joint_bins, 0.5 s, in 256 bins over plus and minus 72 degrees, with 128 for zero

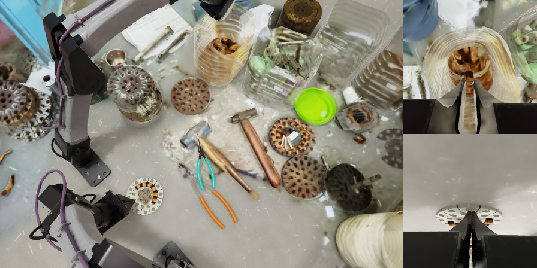R joints 103 97 53 -50 12 -69, 15 19 16, 22 -2 -98, 14 99 1, 0. L joints -6 119 126 -50 0 0, 535 170 234, 72 -8 -69, -11 -99 0, 11. Camera 114 -167 799, 23 24 -94, 72 -70 0

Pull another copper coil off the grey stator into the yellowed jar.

128 128 128 128 128 128 0 128 128 128 128 128 128 88
